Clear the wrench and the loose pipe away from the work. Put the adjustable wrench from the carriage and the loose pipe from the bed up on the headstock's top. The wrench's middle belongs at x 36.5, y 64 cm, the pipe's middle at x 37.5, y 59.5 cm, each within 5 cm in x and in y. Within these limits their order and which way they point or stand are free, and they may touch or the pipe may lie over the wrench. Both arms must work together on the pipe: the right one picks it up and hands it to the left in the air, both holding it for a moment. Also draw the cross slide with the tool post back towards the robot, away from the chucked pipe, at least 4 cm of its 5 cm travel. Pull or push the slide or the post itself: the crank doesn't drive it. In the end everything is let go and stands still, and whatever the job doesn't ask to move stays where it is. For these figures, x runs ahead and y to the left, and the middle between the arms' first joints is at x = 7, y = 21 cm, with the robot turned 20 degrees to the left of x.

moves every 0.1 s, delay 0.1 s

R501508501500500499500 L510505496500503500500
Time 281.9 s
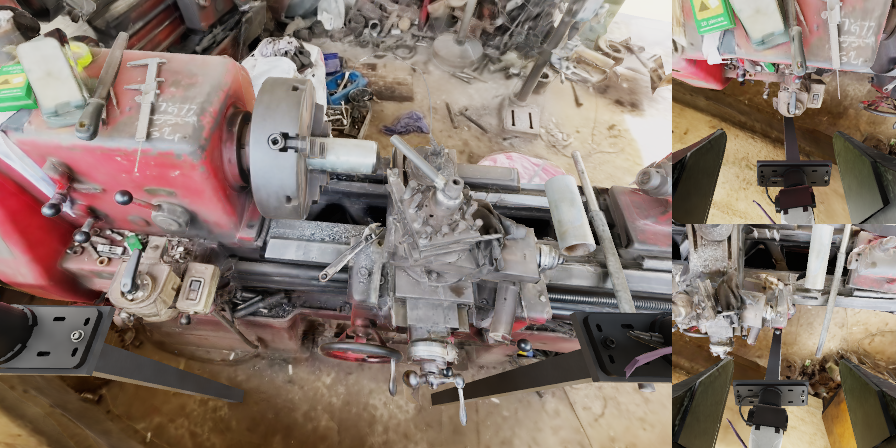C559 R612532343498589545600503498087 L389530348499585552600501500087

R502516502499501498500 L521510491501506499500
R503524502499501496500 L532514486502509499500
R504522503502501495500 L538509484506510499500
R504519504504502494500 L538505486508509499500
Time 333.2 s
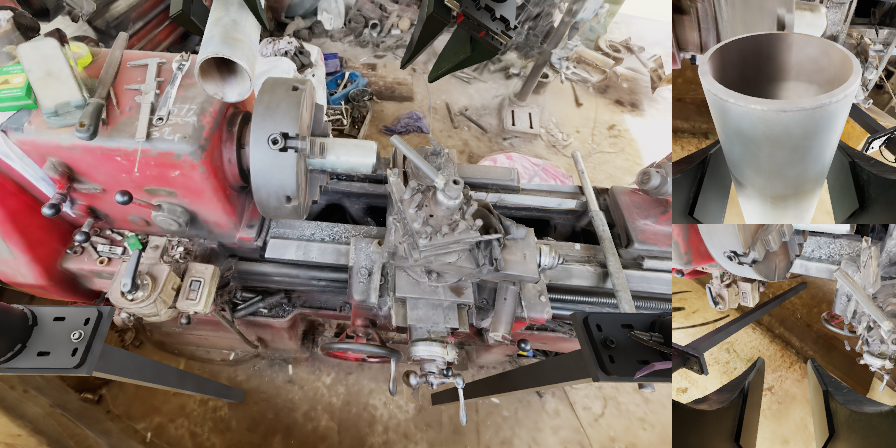C559 R521562345454583532588548499035 L466568372540589523591458504066

R549558490482502469482 L458514483489503524490
R556563493482502466482 L450516484488504528490
R552558492482502468489 L455514483489504525490
R548550489483501471500 L456514480489503524490
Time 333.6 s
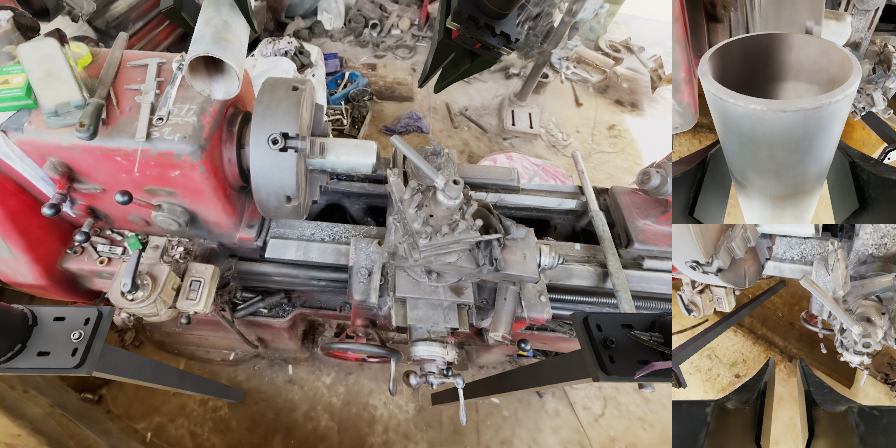C559 R528570348466589530593537495018 L460570376529593523595469505066

R551549488482501470483 L450514478487503527490
R558553491482501467483 L445515480487504530490
R554550489482501469493 L450513479487504527490
R550546485481501471500 L452512477487504526490
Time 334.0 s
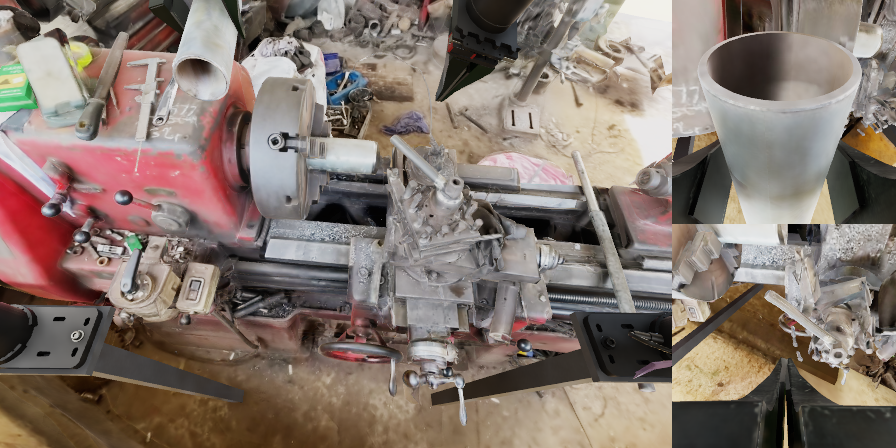C559 R534577351477593528596526492000 L453572378518596523598480506066

R541536480483500476500 L445511477490504528490
R537531478483500478500 L437512480493504532490
R535529478483500480500 L431520481491504536490
R535529477483500480500 L427525482488504538490
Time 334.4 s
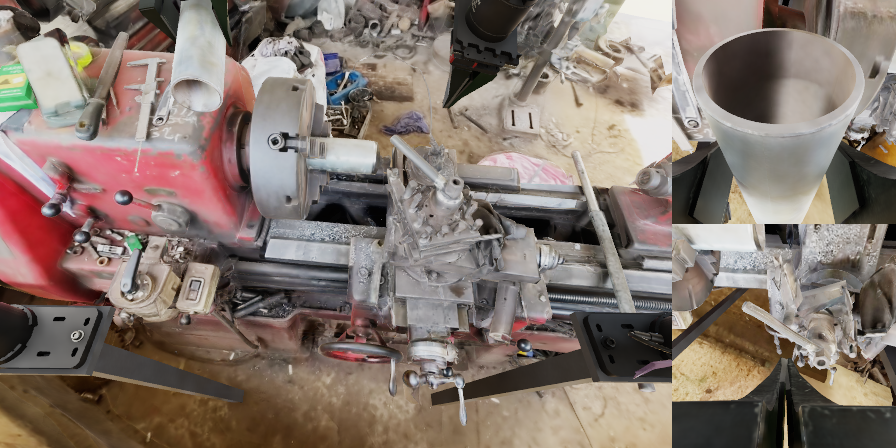C559 R537580353483595527598520492000 L447575380509597524599490507066

R534529477483500480500 L438526483485505534490
R534529477483500480500 L450534480481506531490
R534529477483500480500 L460538476480507526490
R534529477483500481500 L465534473482507523490
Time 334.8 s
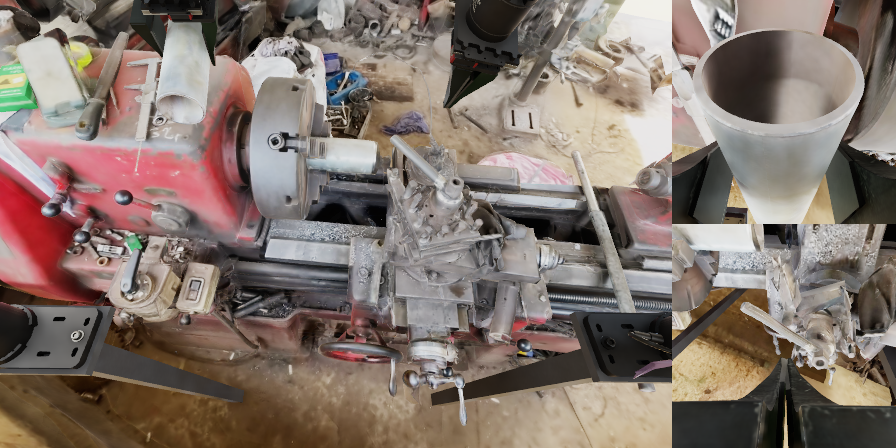C559 R537580353483595527598520492000 L437583383492597521599506510066

R534529477483501481500 L467524471484507521490
R533529477483501481500 L466521469484507520490
R533529477483501481500 L466525468483507521490
R533529476483501481500 L465531467482507521490
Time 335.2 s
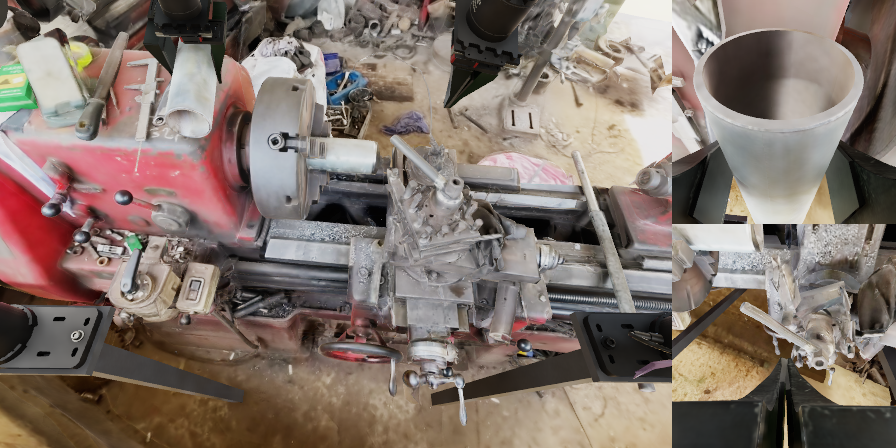C559 R538580353483595527598520492000 L437592383490598517599508509066

R533529476483501481500 L465527467483507521490
R533529476483501481500 L466522468483507521490
R533529476483501481500 L466517468483507521515
R533529476483501481500 L466517468483507521515
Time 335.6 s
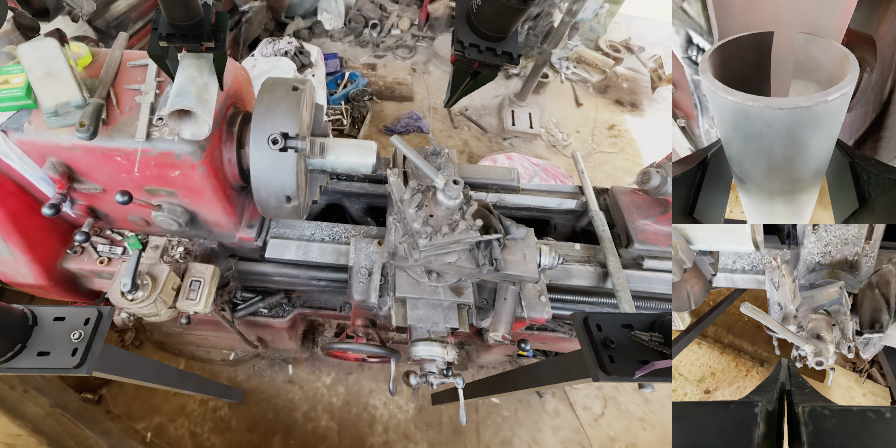C559 R538580353483595527598520492000 L437595383490598517599509509066

R531527477483500482500 L466517468483507521514
R527520477485500485500 L465517467483507521500
R522511478488499488500 L465517466482507521500
R518505479490499491500 L466517467483506520500
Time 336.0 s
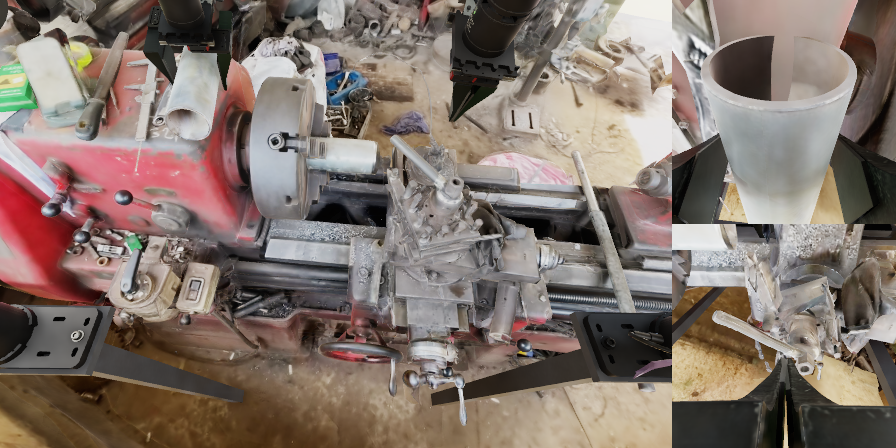C559 R541587352492597522599511490000 L436595383489598518599509508079

R517504479490499491500 L468516467483506520500
R517504479490499492500 L468510467483506519500
R517504479490500492500 L468502467483505519500
R516505479490500492500 L468490468483505519500
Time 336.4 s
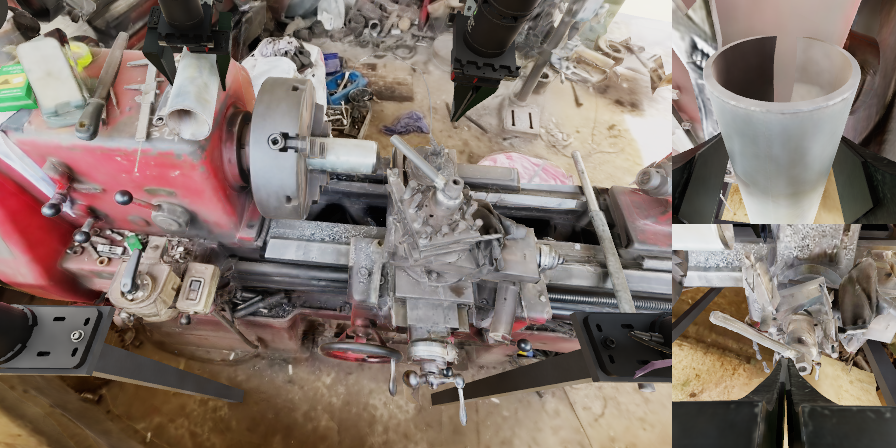C559 R542587352493597522599510490000 L436595383489598518599510508079

R516505479490500492500 L469478468483505519500
R516505479490500492500 L470470466485505517500
R516505479490500492500 L470471460486504516500
R516505479490500492500 L469485456484504517500
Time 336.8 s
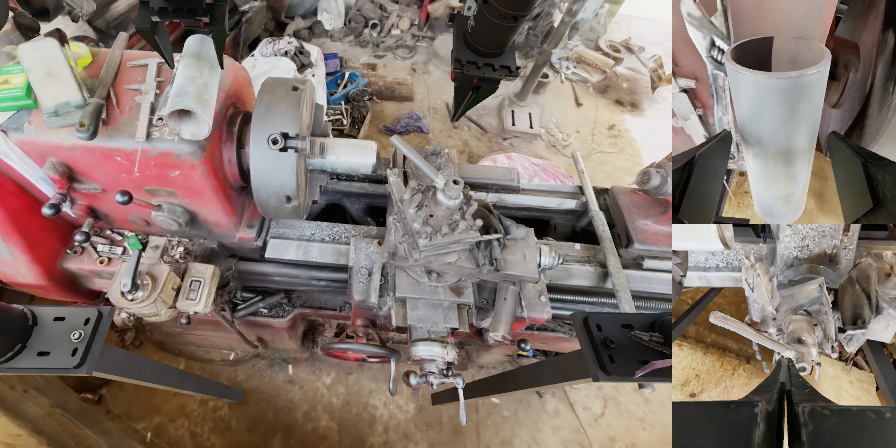C559 R542587352493597522599509490000 L437586386490597522599508508079

R515504480490500493500 L473480458490504513505
R513504482491500494500 L477474460496503509505
R510503485493500495500 L478477463496503509500
R509503488494500496500 L483479472500503507500
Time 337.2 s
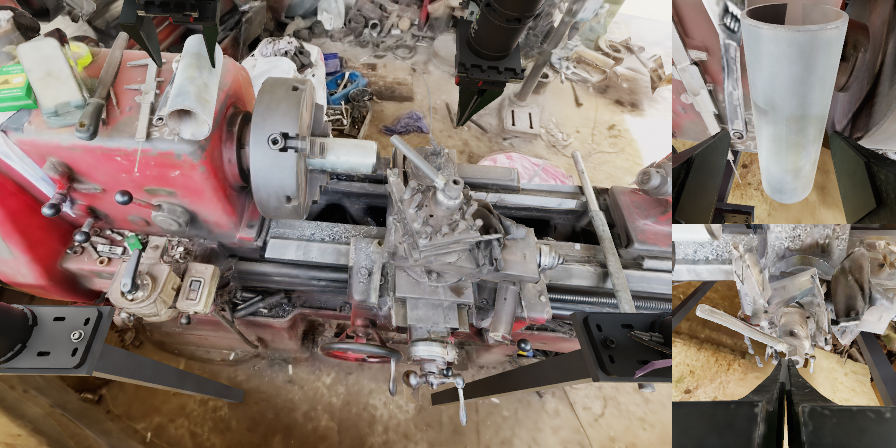C559 R544587350496598519599506490000 L435581381491597522599508508081

R508503489494500496500 L485487476501502506500
R508503489494500496500 L485494474499502506500
R508503489494500496500 L485497476497502508500
R508503489494500496500 L486496479498501508505
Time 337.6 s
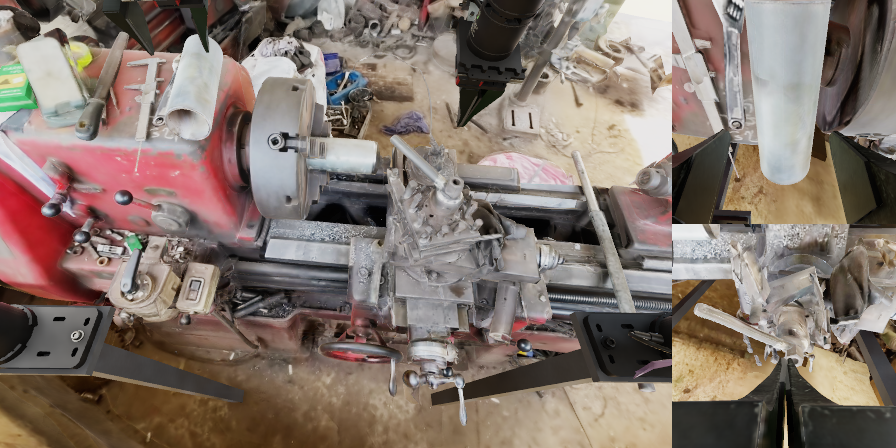C559 R544587350496598518599506490000 L436575379496595530600502508081

R508503489495500496500 L486498478497501508505
R507502490495500497500 L485499475497500508500
R506502491496500497500 L486498476498500508500
R506502492496500497500 L486497476498500508500
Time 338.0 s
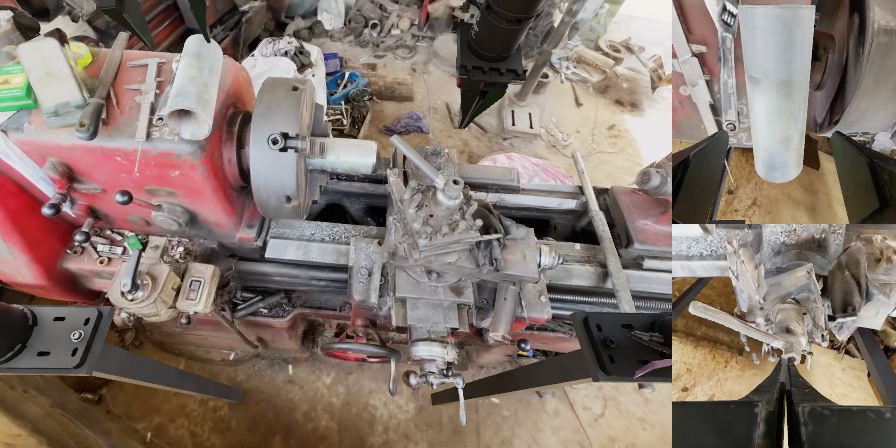C559 R545587349497599517599505490000 L437572380501593538600496508084

R505502492496500498500 L486500477497501509500
R505502492496500498500 L485504478495501510500
R505502492496500498500 L484508478493501511500
R505502492497500498500 L483510477491500512500
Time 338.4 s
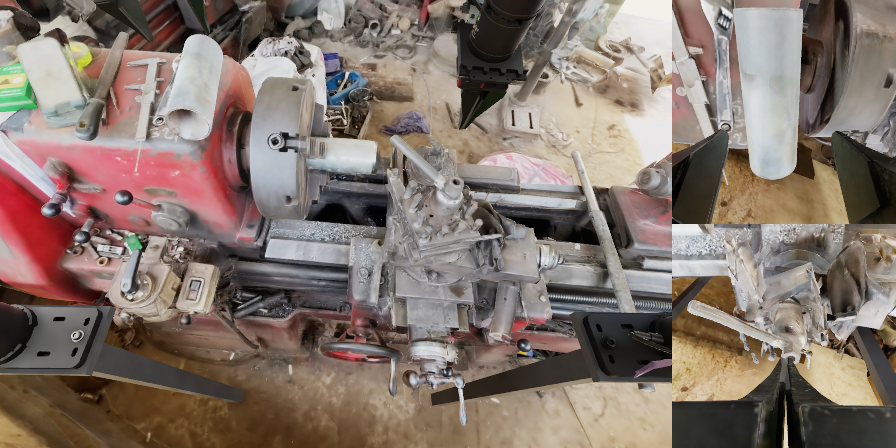C559 R545587349497599516599504490000 L438568380504590543599492508084

R505502493497500498500 L482511476491500512500
R505501493497500498500 L482511476491500513500
R505501493497500498500 L482511476491500513500
R504502493497500498500 L481511476491501513500
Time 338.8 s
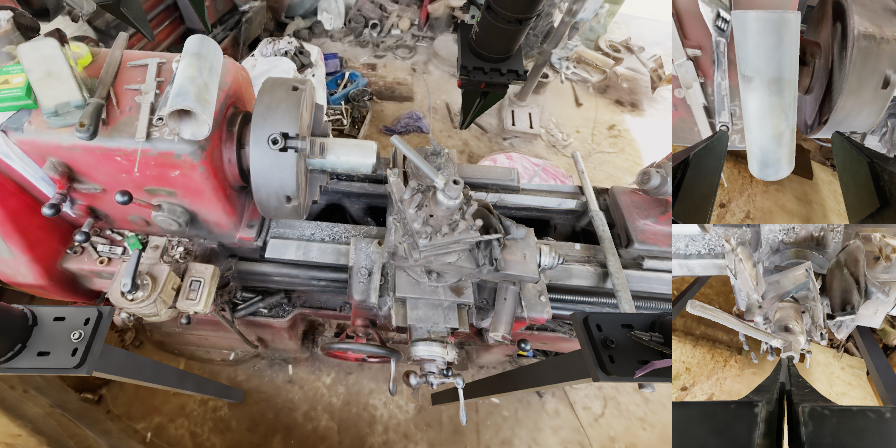C559 R545587348498599516599504490000 L439569380505590543599491508084

R504502494497500498500 L481511476491500513500
R504501494497500498500 L480511476491500513500
R504501494497500498500 L480510476491500513500
R503501495498500498500 L480510476491501513500
R503501495 L480510476491501513500
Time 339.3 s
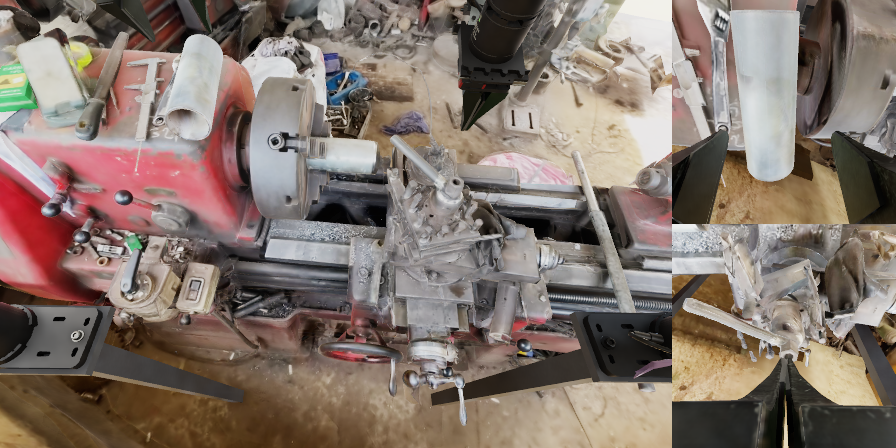C559 R545587348498599515599503490000 L439569380505590544599491508084

R503501496 L480510476491500513500
R503501496 L480510476491500513500
R503501495 L480510476491501513500
R503501496 L480510476491500513500
R503501496 L480510476490500513500
R503501496 L480510476490501513500
R503501495 L480510476491501513500
R503501495 L480510476491501513500
R503501496 L480510476491500513500
R502501496 L480510476491500513500
R502501496 L480510476491500513500
R502501496 L480510476491500513500
R502501496 L480510476490500513500
R502501496 L481509477491501512500
R502501497 L481507478491500512500
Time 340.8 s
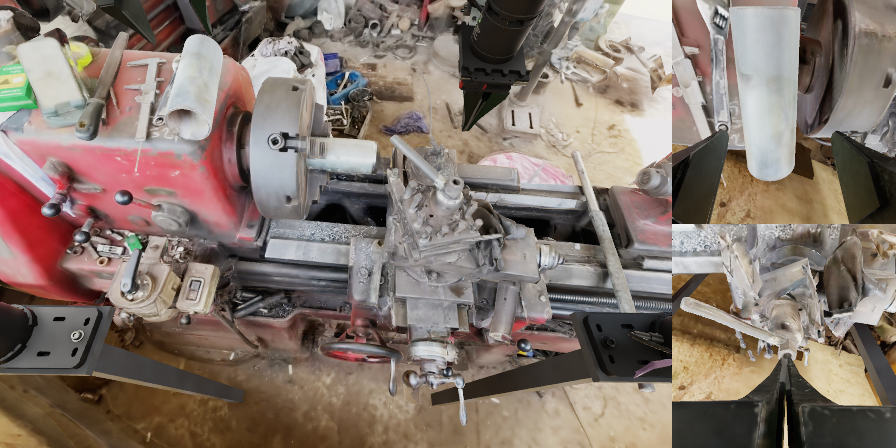C559 R546588348499599515599503490000 L439569379504590543599491508084

R502501498 L481507478491500512500
R501501498 L481507478491500512500
L481507479491500511500
L481507479492500511500
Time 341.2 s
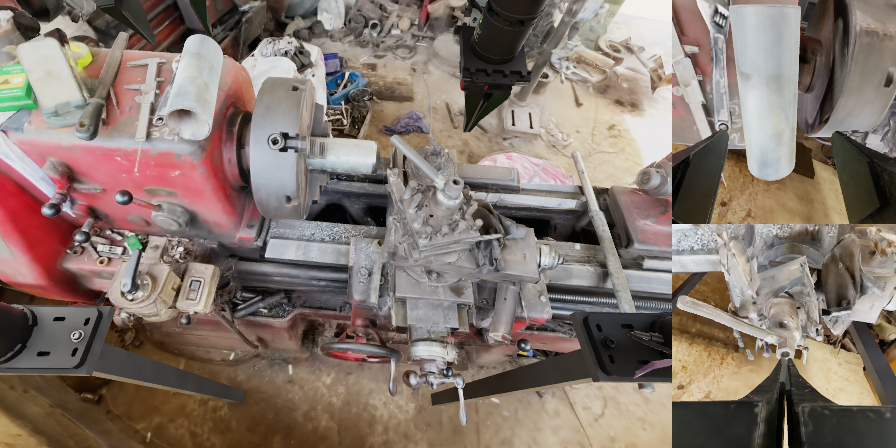C559 R546588347499599514599502490000 L439569379504590543599492508084

L481507479492500511500
R501511500 L481507479491500511500
R500521500 L481506480492500511500
R500536501 L482505481492500511500
R500548501 L482505481492500511500
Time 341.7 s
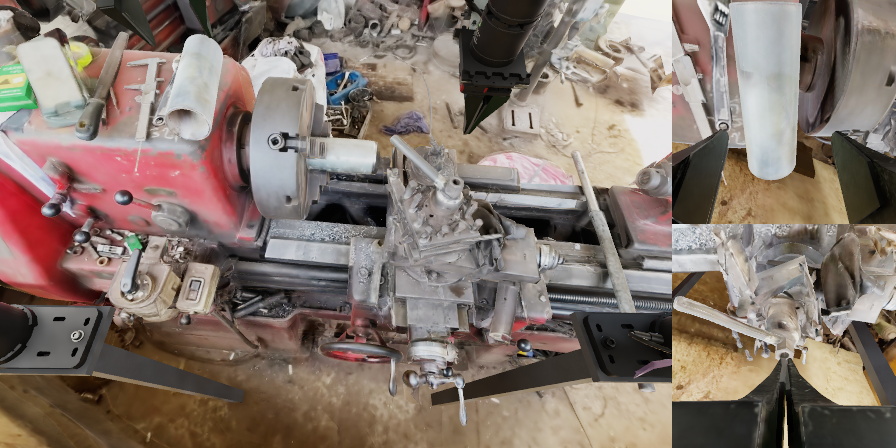C559 R546590347500599513599501490000 L439570379504591542599492508084

R498542503 L482505481492500511500
R496541506502500502500 L482505481492500511500
R494540508503500503500 L481505481492500511500
R495545506503500503500 L483505481492500510500
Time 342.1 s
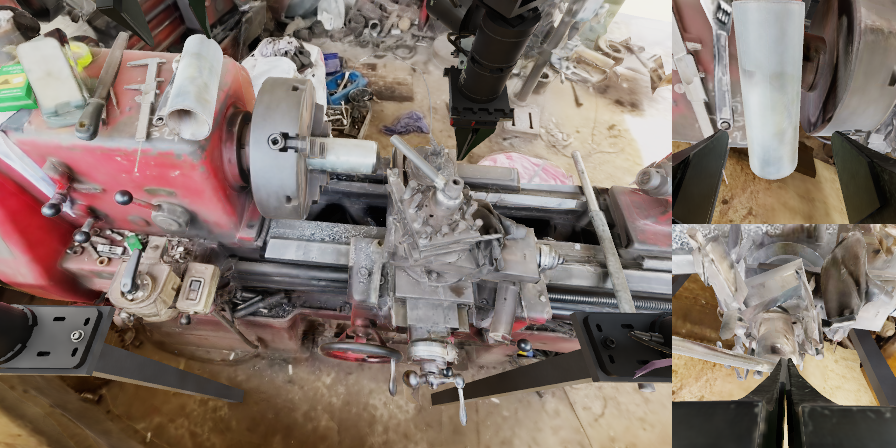C559 R547602346502599511599499490000 L438570378502591542599494508084

R497547504502499503500 L486504484493500508500
R496535495503500503500 L488504485494501507500
R494522487503500503500 L490503486494501506500
R492510481503500503500 L490503486494501506500
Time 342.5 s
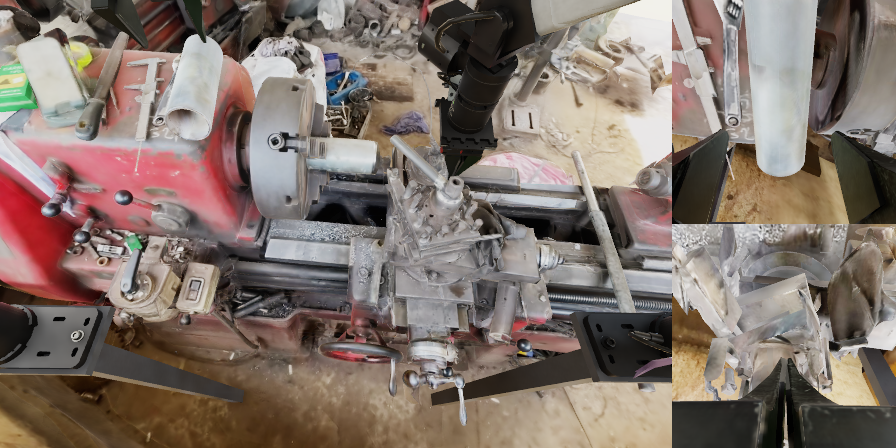C559 R548615344502599510599499490000 L437570377499591541600497508084

R490502477504500504500 L490503486494500505500
R490498471502500504500 L490503486494500505500
R490496462499500504500 L490503486494500505500
R489497455495499504500 L490503486494500505500
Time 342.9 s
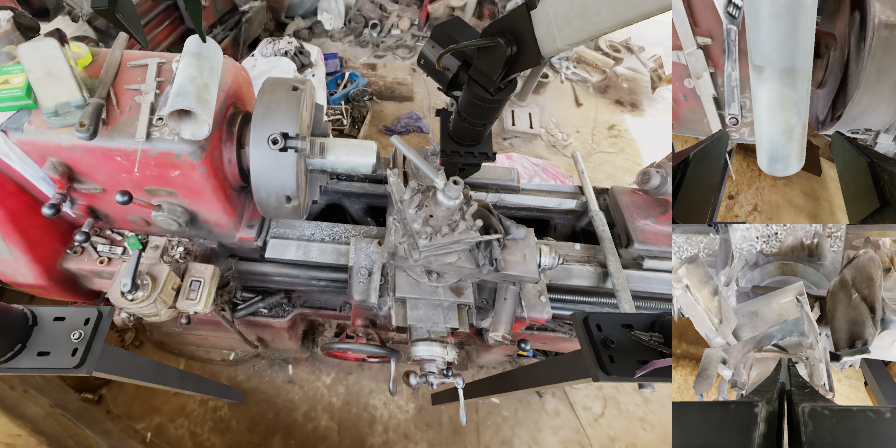C559 R548617344504598519599498489000 L437570377499591541600497508084

R489498450492499505500 L490503486494500505500
R489500446490498505500 L491503488495500505500
R489501444488498505500 L493502490496501504500
R489501444488498505500 L496501494497501503500
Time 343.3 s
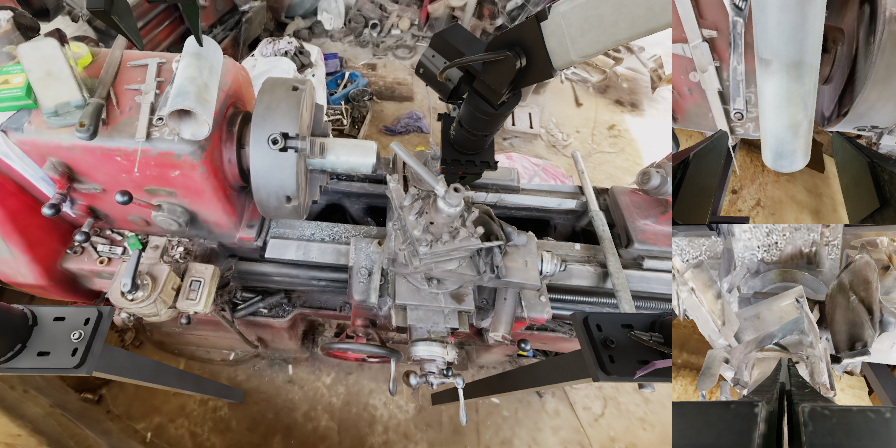C559 R548616341505597525599498487000 L435571376497592539600499508084

R490501444488498505500 L497501496
R491501445488498505500 L498500497
R491501447488499505500 L499500498
R493501455489499505500
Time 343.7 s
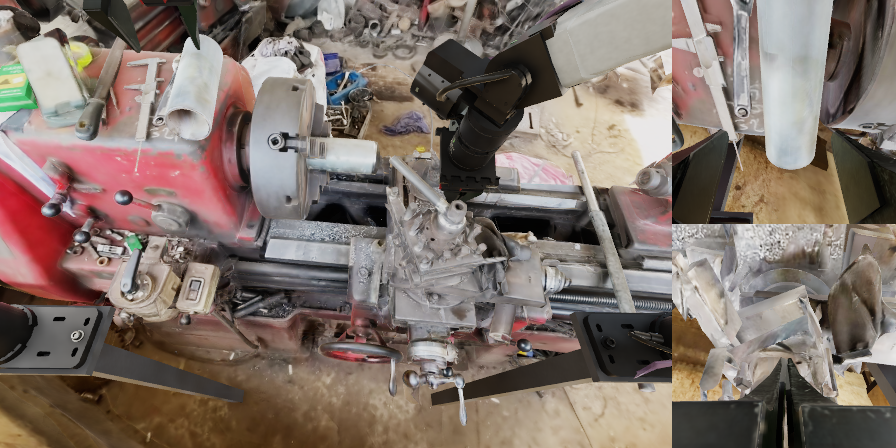C559 R546616333505597524599498489000 L434571375496593537600501508084

R496502457487499505500
R498503467486498504500
R499504477485497504500
R500502491485497504500
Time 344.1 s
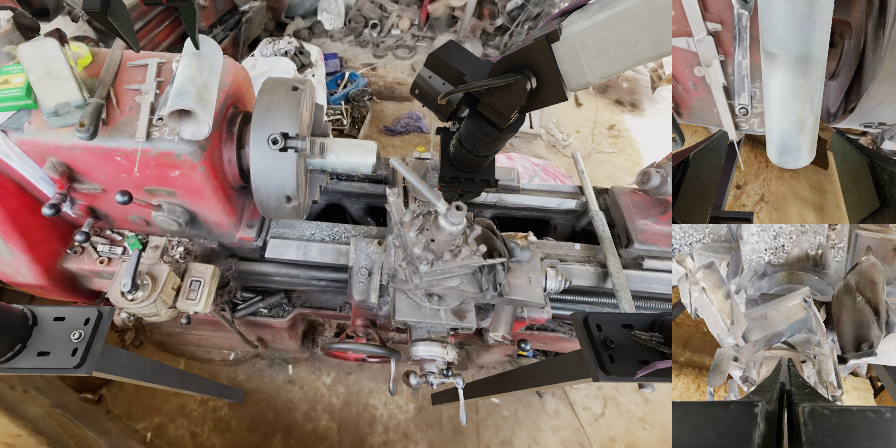C559 R545615333504596527599500487000 L434571374495593537600502508084

R501500505486497503500
R501499509489496502500
R500481509493497502500
R499464503495497502500
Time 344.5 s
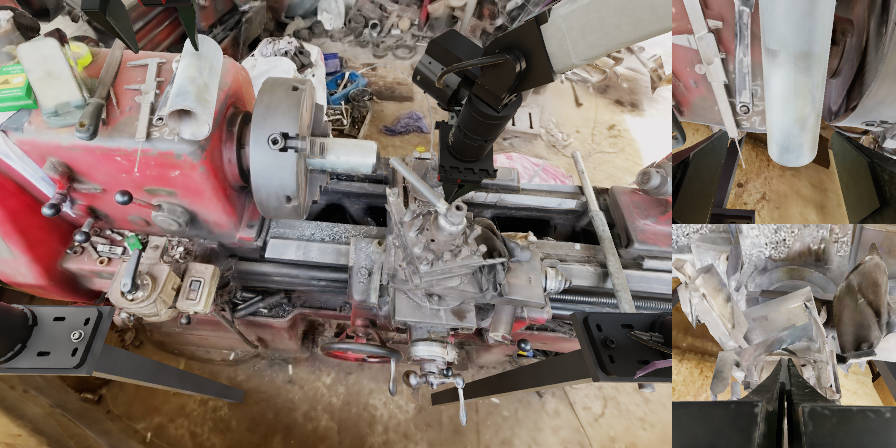C559 R545616335502598518599500487000 L434571374495593536600502507084

R498450499496497502500
R499441497497497503500
R502435495498498503525
R502432494498498503525
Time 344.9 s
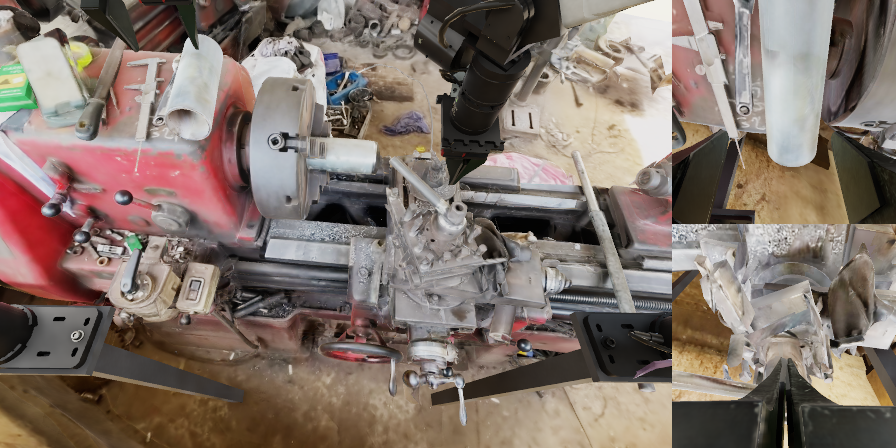C559 R544604338502599515599500489003 L434570374495593537600502507084

R503434492498499502540
R504435490497499502540
R506454488497499501540
R506471487497499501534
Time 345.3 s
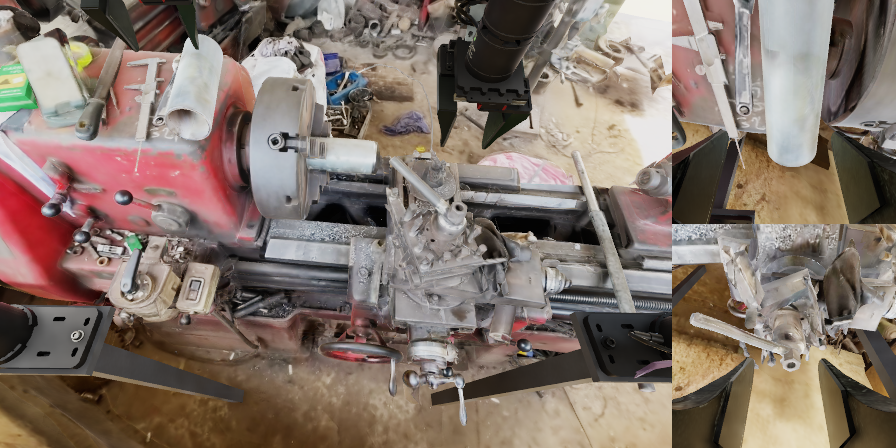C559 R543586340501599516599501489060 L434570374495593537600502507084

R506485487497499501520
R503489491498499502508
R500489494499499504500
R499489496500499504500
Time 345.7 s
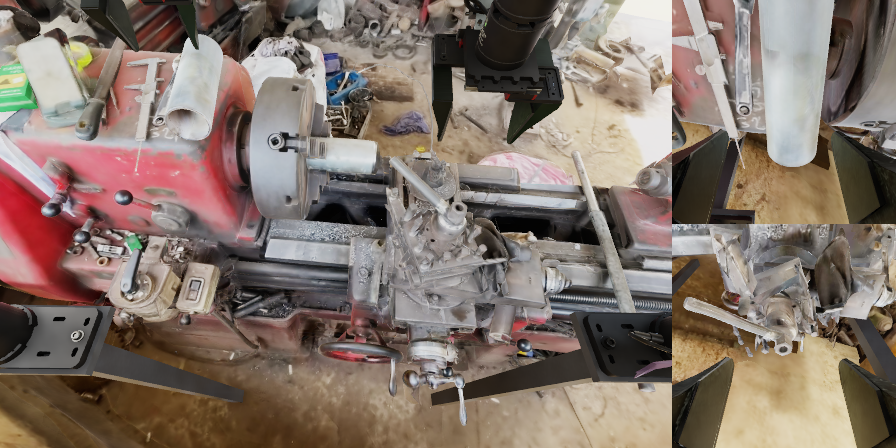C559 R545583337503599513599498489087 L434570374495593537600502507084

R498489497500499504500
R498489497500499505500
R498489497500499505500
R498489498501499505500
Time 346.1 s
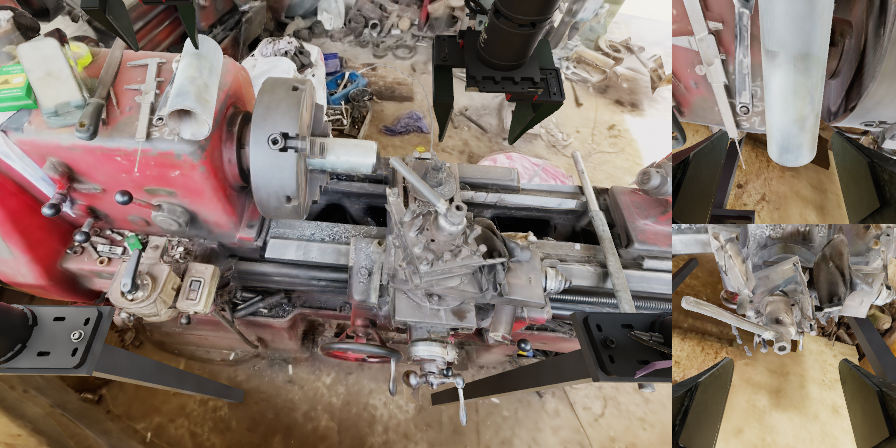C559 R545583337504599513599498489087 L434570374495593537600502507084

R498489498501499505500
R498489498501499505500
R498489497501499505500
R498489498501499504500
R498489498501499504500
R498489498501499505500
R498489498501499505500
R498489498501499505500
R498489498501499505500
R498489498501499505500
R498490498501499504500
R498493498
R499498498
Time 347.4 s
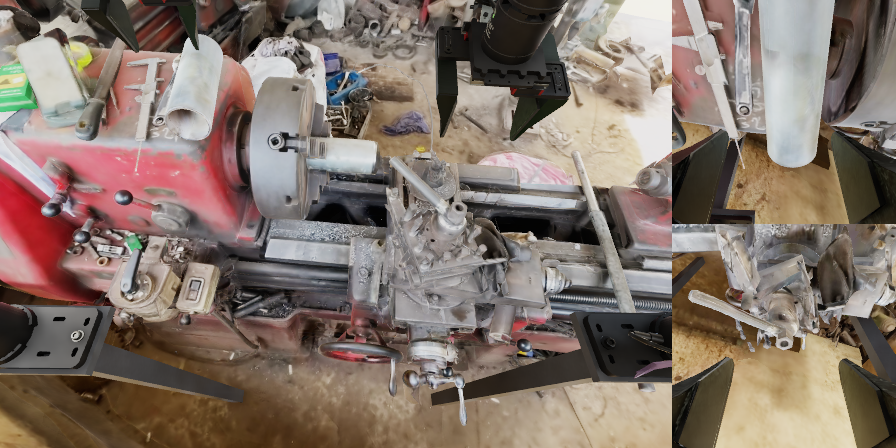C559 R545581337501599514599501490087 L434571374495593536600502507084

hold
hold
hold
hold
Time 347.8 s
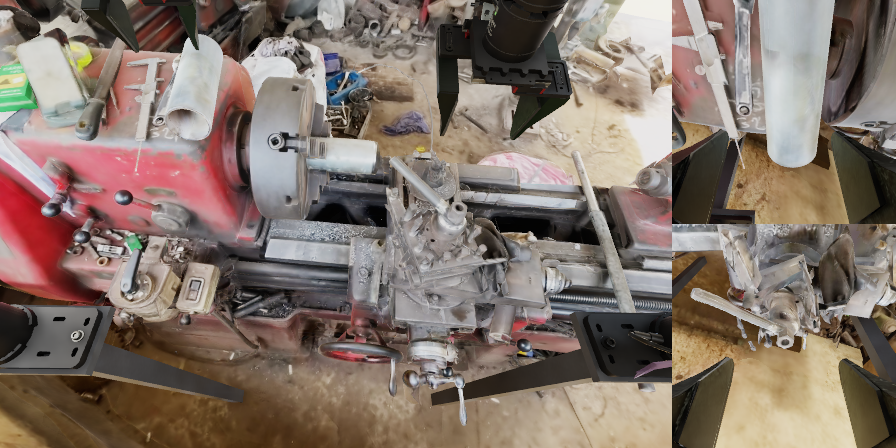C559 R545580337500599514599502490087 L434571374495593536600502507084

hold
hold
hold
hold
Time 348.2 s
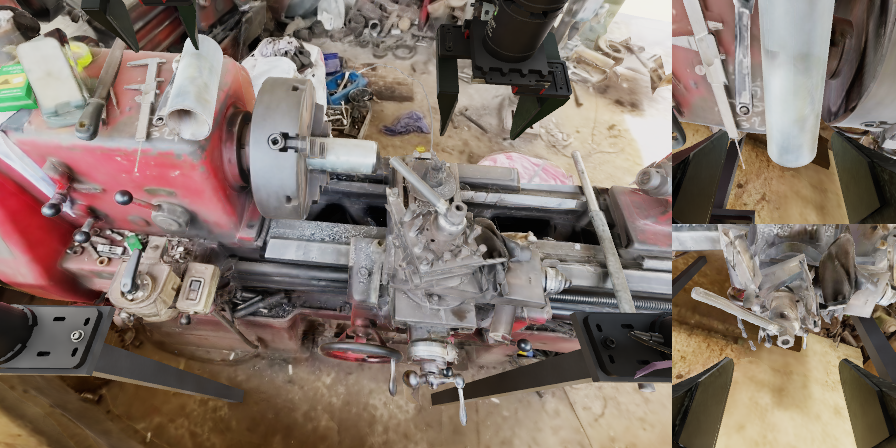C559 R545580337500599514599502490087 L434571374495593536600502507084

hold
hold
hold
hold
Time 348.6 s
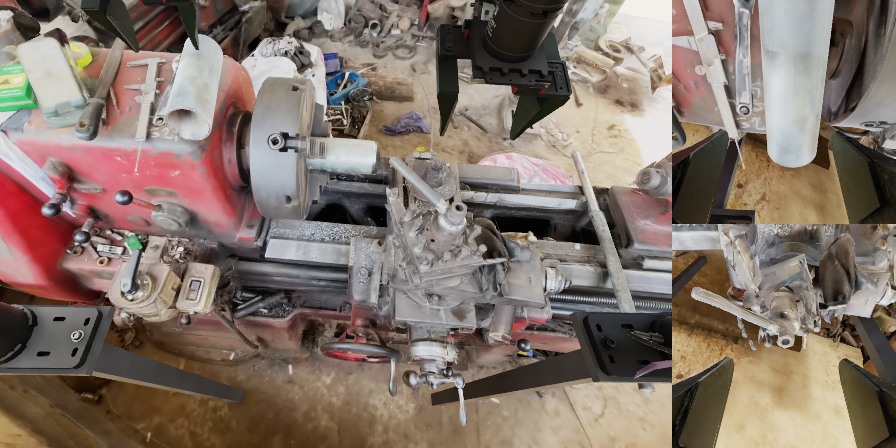C559 R545580337499599514599502490087 L434571374495593536600502507084

done
